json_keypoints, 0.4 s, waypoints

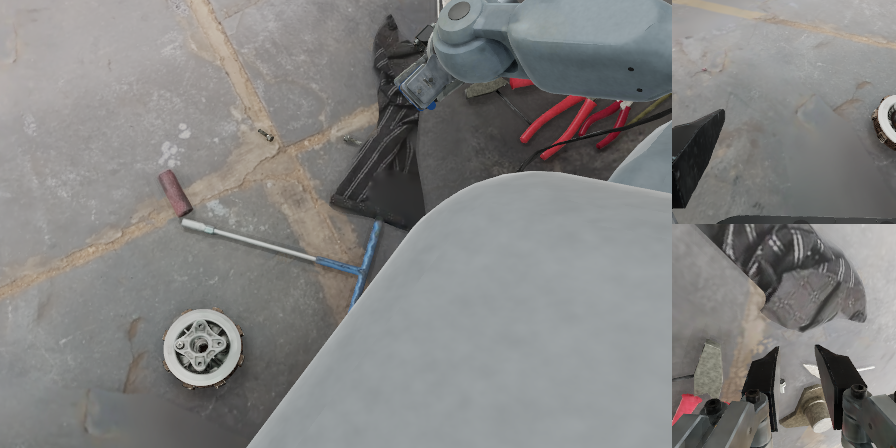R 348 -553 101, 30 -31 -90, 94 -9 34, 24. L 295 202 237, 80 -14 -58, -16 -99 1, 101. Camera 88 28 1203, 19 -25 -95, -80 -61 0
{"right": {"points": [312.3, -516.3, 209.2, 327.7, -551.1, 93.3, 369.0, -554.9, 108.3]}, "left": {"points": [198.6, 218.7, 306.4, 284.9, 142.2, 237.2, 304.9, 261.9, 236.3]}}

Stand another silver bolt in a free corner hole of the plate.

{"right": {"points": [347.4, -621.0, 174.5, 325.8, -669.7, 64.7, 370.3, -669.5, 64.9]}}
